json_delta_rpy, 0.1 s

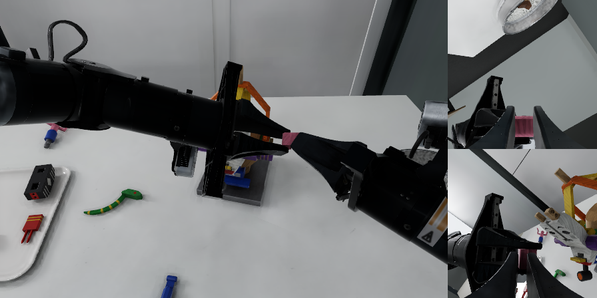R 269 -116 244, 73 69 3, 44 -43 -79, 6. L 291 -84 234, 3 -94 -33, 83 -16 54, 15. Camera -2 -21 470, 76 1 -65, 0 -100 -1

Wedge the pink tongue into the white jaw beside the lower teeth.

{"right": {"grip": 0.22}, "left": {"grip": 0.00}}
